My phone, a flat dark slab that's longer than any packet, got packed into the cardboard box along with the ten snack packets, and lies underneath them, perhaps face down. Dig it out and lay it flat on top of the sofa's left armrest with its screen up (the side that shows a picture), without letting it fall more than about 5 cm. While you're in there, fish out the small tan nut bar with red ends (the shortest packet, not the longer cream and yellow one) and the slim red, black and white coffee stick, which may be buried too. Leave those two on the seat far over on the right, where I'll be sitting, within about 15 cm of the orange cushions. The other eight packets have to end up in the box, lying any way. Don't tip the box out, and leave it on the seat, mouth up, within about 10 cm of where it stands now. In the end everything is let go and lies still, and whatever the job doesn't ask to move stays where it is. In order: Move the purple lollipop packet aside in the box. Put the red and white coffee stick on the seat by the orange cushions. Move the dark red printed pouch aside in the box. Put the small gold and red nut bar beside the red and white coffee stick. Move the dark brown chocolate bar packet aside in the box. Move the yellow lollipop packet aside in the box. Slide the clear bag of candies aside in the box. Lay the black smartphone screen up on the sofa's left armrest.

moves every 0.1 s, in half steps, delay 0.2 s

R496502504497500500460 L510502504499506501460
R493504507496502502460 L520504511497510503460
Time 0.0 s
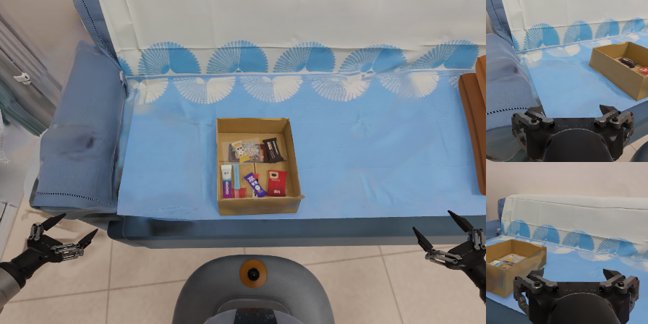C566 R612682293463525590592497539102e583700165 L392687293534558574592498460102e394657152

R482508516492504500460e518470473 L543510522496524504463e453446529
R474512522487504499471e523462467 L563514530493534507482e435432551
R455524526477504501483 L577522535490542510493
R448522537476506502492 L587518542492548512500
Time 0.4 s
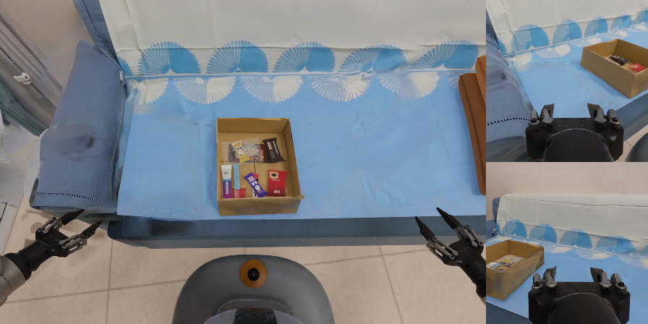C566 R611682295466528590593499536057e585697163 L399687296541560569586500449059e388652157

R440520542475506501500e580414468 L592520546490548513500
R439520547475506501500e629340449 L593520547489544514500e429454632
R433546535465504499500 L596522547489542514500e441456640
R433548533465504499500 L594520546490542516500
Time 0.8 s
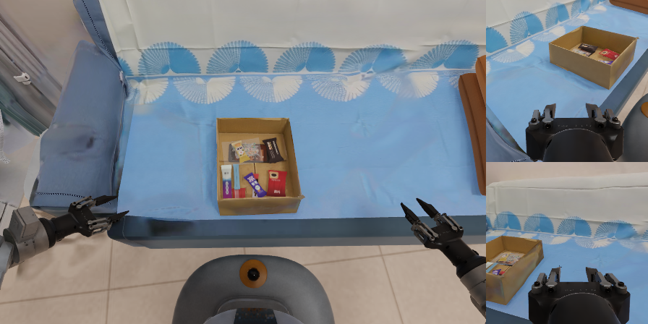C566 R603685304472540587596507528045e596686160 L416691305555568549565502424055e373643178

R434540537467504499500e625356564 L593520547491538519500
R439538538469504498500e614378595 L592518549491534519500
R440534540470506499500 L594518549491532521500
R440528542472506501500 L593518550492530523500
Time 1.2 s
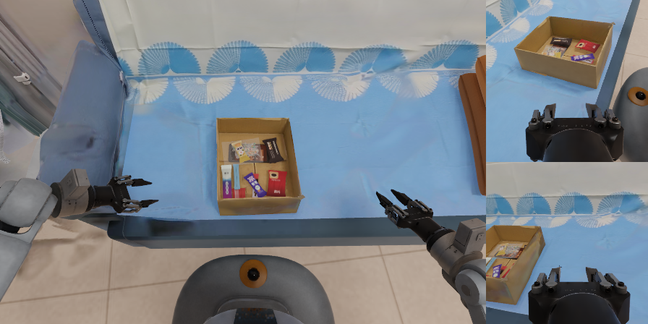C566 R592692313476558577597514519045e622656166 L436695315557578528541503409055e364636208

R440524545473506499500e567432647 L594516549492528523500
R446522548473506499500e553428656 L592516552493524524500
R447524544473506499500 L592516552493522524500
R454522545476508499500 L593516550494520527500
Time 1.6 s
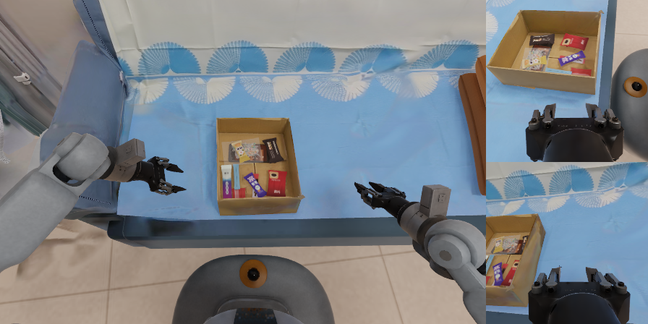C566 R581698321480573565598519509045e637642192 L455699325547588512521502402055e368630241

R461516538482506499500 L583516549495516526500e599404628
R470514532486504500500 L566514547498514526500
R481508523489502500500 L540512536499508518500
R490506516493502499500 L529508522499504513500e560452541
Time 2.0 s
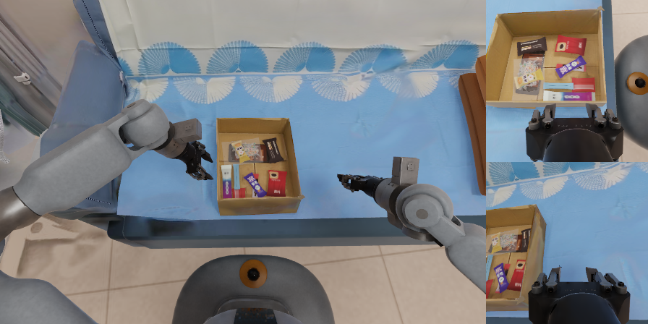C566 R572702328482583553598520501045e641632217 L474702334532595502506500400055e384618269

R497502509 L507504513500500506500e531468516
R499500504 L499500507
L494500503
hold
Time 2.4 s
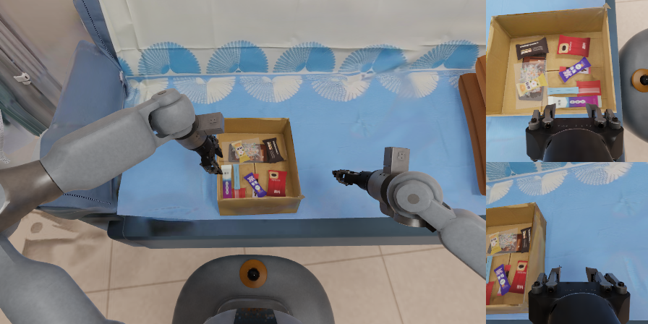C566 R570703331483585550598520499045e640630225 L479703337525597501503500400055e395610278

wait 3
L507506501499510501494
L514514500500518503494
L533528501500534506500
L545540496499550507500e577476546
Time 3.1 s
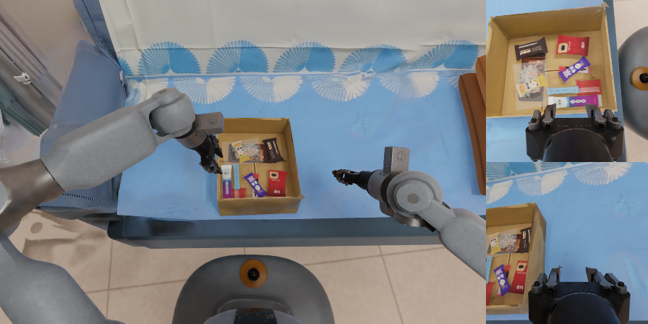C566 R570703331483585550598520499045e640630225 L480703338525597500499500400052e397609279

L555546497497558509500e592482554
L548546502499558510500
L554548504497560506500
L555550500496560504500
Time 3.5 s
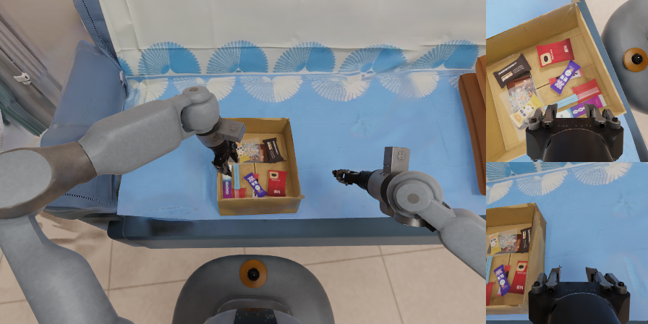C566 R570703331483585550598520499045e640630225 L490711337519598491462499407050e411607288

L554546502496556504500
L552544500494554503500
L538532503496540502500
L527522504497524500500
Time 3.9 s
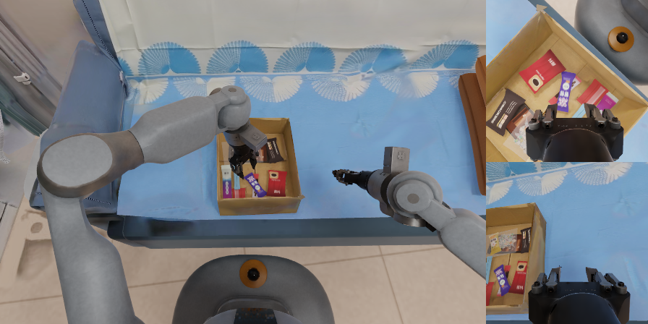C566 R570703331483585550598520499045e640630225 L501720337510598482427495432050e428612296

L511508505500510500500
L504504501
hold
hold
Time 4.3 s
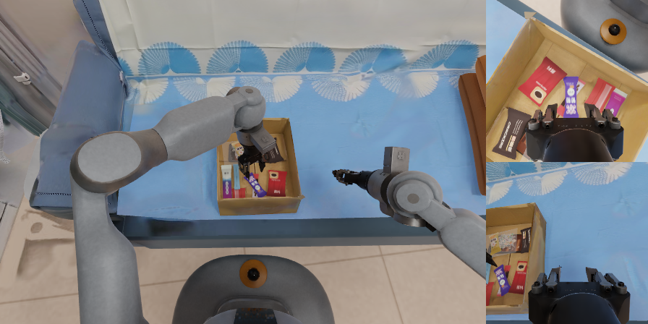C566 R570703331483585550598520499045e640630225 L505723337506598479417494445050e436616299

hold
L501516496
L503530491
L501554482
L499570477
L499560477
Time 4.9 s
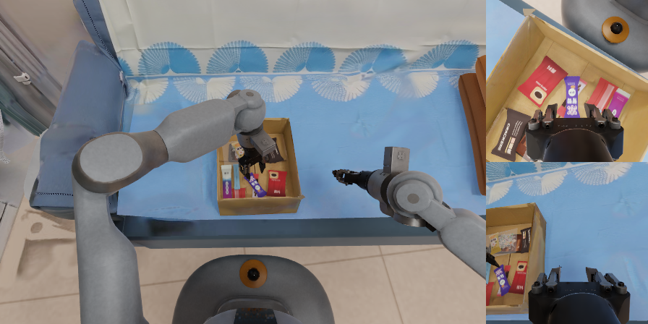C566 R570703331483585550598520499045e640630225 L506727337507598480417494444050e436618300

L501542482
L503524491
L501518493e494524503
L500510494500500500494e493520502
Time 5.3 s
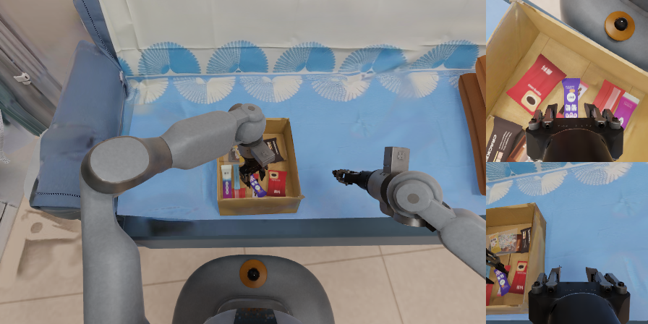C566 R570703331483585550598520499045e640630225 L506737334507598480417494444050e436622300

L503504494499500499494
L503500497500500500488
L501500499500500500488
L501500499500500500488
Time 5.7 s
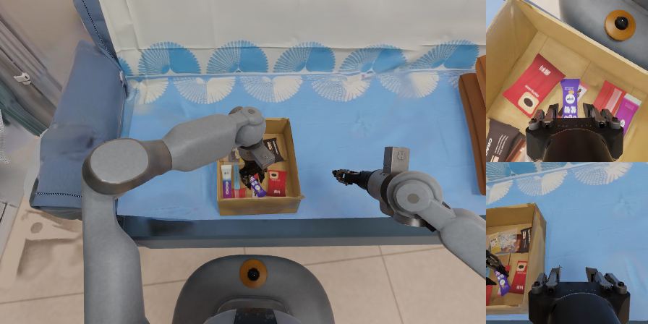C566 R570703331483585550598520499045e640630225 L506739333506598480417494445043e436625301

L501500499500500500488
L501500499500500500488
L501500499500500500488
L501500499500500500494
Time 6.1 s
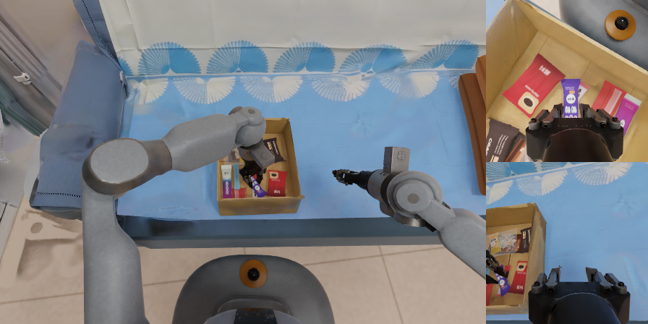C566 R570703331483585550598520499045e640630225 L506739333506598480417494444030e436625301

L501500499500500500494
L501490499500502500494
L501478499500502500504
L501450501
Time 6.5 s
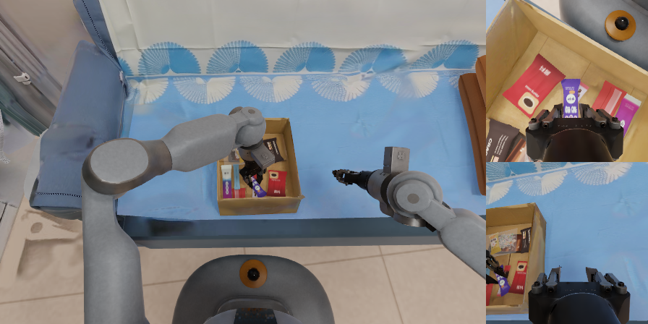C566 R570703331483585550598520499045e640630225 L506739333506598480417494444030e435624300

L501428501
L502430504
L500446503
L499474499
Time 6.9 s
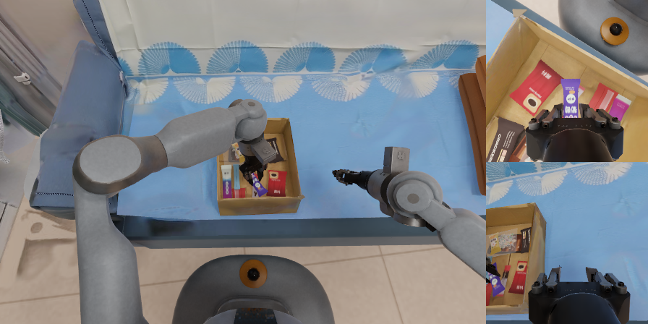C566 R570703331483585550598520499045e640630225 L506729333506598479417494445030e434620300

L500490500
hold
hold
hold
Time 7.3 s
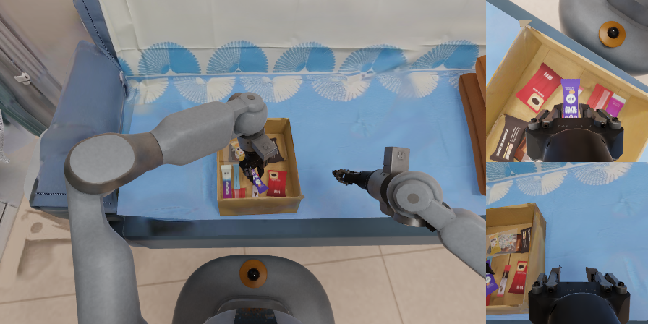C566 R570703331483585550598520499045e640630225 L506724333506598480417494445030e433617299

L496500496497492500500
L491500495496486502500
L479502488492470503500
L471504481490458504500
L463506478489450506500
L464506474486448506500
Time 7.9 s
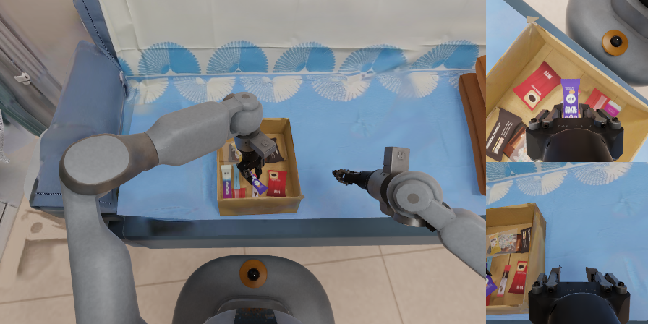C566 R570703331483585550598520499045e640630225 L504724332509597477427490432030e430617298

L463504475486448506500
L463506475485448507500e460492484
L464516474485450507500e466494487
L461524480486452509500
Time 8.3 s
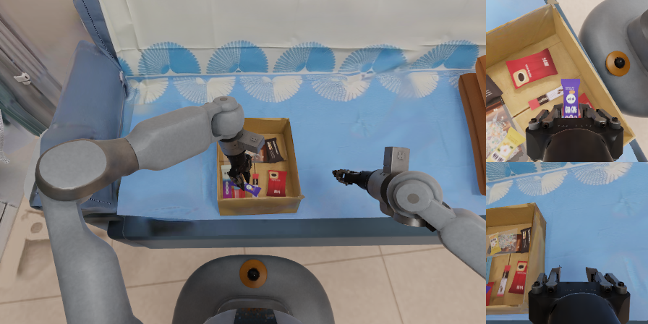C566 R570703331483585550598520499045e640630225 L497724327515595472458480411030e421618295

L474540486492472506500
L490554493497492503500
L498544493
L497528497e516496507
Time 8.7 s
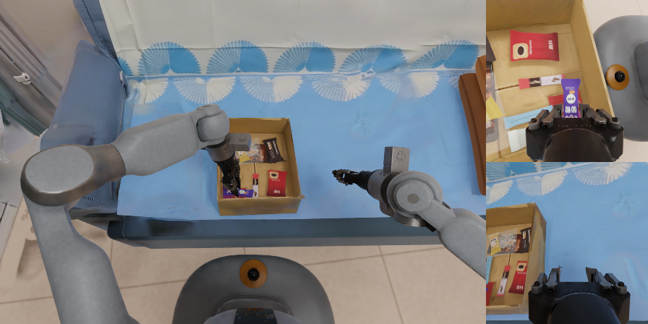C566 R570703331483585550598520499045e640630225 L492730324519593469483472405030e416619294

L499512501500500500516e516484504
L494504506501502501516
R480500500500500500495 L497500506500500500512
R463502501499500501495
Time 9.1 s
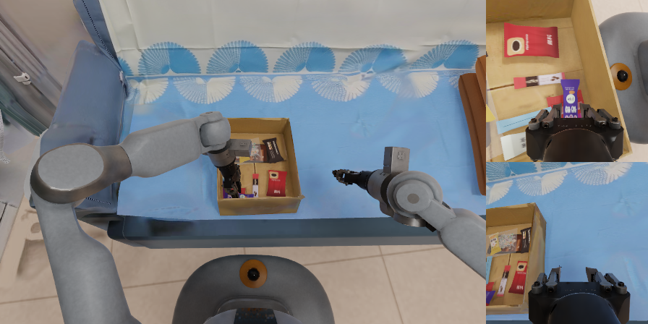C566 R570703331483585550598520499045e640629226 L492735322519593468483471406038e418619295

R418508499496498499500e481458581 L497484506503498500500
R388512504494500497500e463444620 L496466507504494498500e494460489
R366510502493496496500 L495422520510488496500e475434471
R364512503494498497500 L487392529514484494500
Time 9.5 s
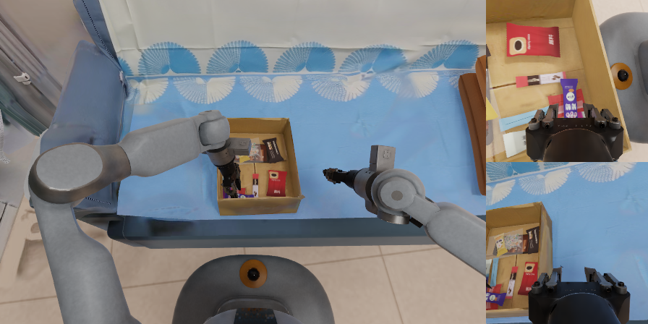C566 R559704332483586549598521496040e637625237 L492733323519593469485472405045e417617293

R360512505494498497500 L472386532518468490500
R360514505493498496500 L458398529522456488500
R366528504490498496500 L442436517521450487500e399464406
R373544503487496493500e385532617 L444466507519450485500e409478407
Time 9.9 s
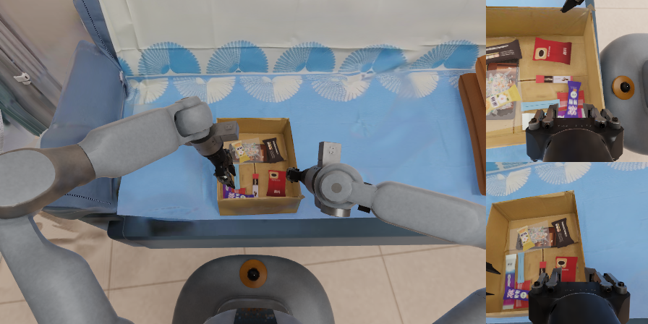C566 R532706333485588544598519495040e622617265 L487713330529594484502483402045e406606284

R409580496479496488500e398562596 L448492497513464493500
R438608490471496487500 L467498491507478496500
R474594492477498486500 L489498495503490497500
R491564495486498489500e465554525 L497498497e515464495
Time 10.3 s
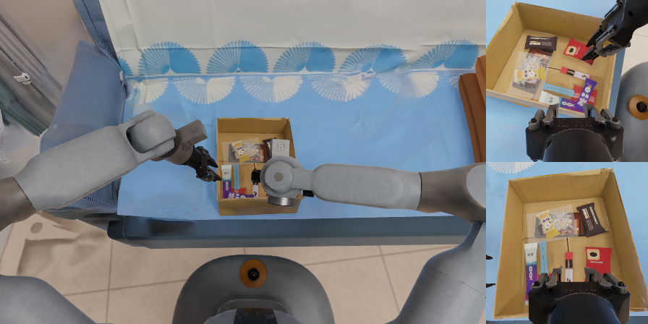C566 R510717333490594533599512496040e602622286 L477706332538592506532493405045e389603268

R501530499491500495500e490540507 Le523460502
R496512499 L492500503
L494502500
hold
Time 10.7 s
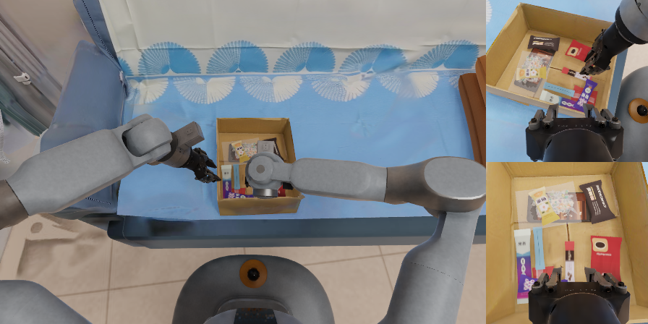C566 R508728332496597524600505496040e594630292 L476706332539592508534493406045e389599266

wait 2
R497512503
R496526507
R496544513500500497500
R498558517
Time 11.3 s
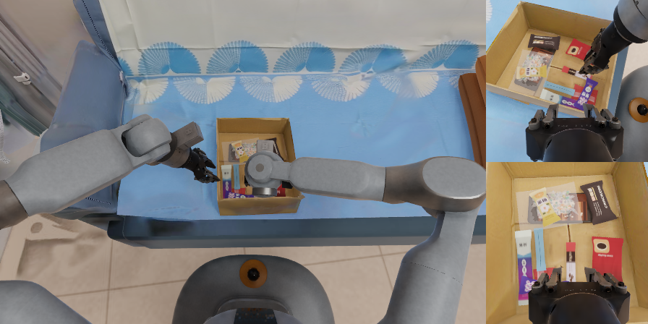C566 R507729332496597524600506496040e594631292 L476706332539592508534494406045e389599266

R497548514
R502534507
R500520506
R500518503
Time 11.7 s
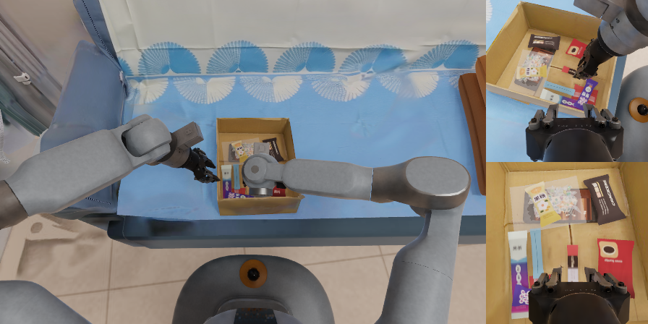C566 R507738335497597524600504496040e590635294 L476706332539592508534494406045e389599266

R501510501501498499494
R503506500501498499494
R501502499500500500488
R501502499500500500488
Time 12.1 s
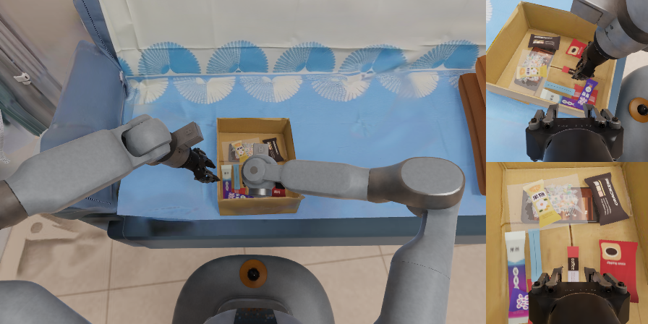C566 R507740336497597524600504496037e589636294 L476706332539592508534494406045e389599266

R499502499500500500488
R499502499500500500488
R500502497500500500488
R501502499500500500489
